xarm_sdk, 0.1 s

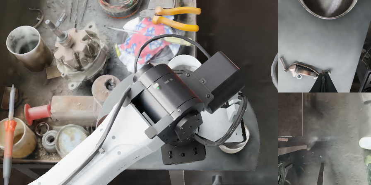R 277 -276 306, 47 0 -89, -2 -100 -1, 98. L 208 -2 245, 13 -5 -99, -98 -13 -13, 2. Camera 3 -8 905, 41 12 -91, 3 -99 -11
right.set_servo_cartesian([277.1, -276.0, 306.1, -179.1, -27.7, -1.4])
right.set_gripper_position(850)
left.set_servo_cartesian([208.4, -1.5, 245.0, -172.8, -3.7, -82.6])
left.set_gripper_position(20)

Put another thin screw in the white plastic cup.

right.set_servo_cartesian([277.3, -276.0, 306.3, -179.1, -27.8, -1.5])
left.set_servo_cartesian([207.3, -0.7, 248.2, -172.7, -4.0, -82.7])
left.set_gripper_position(0)
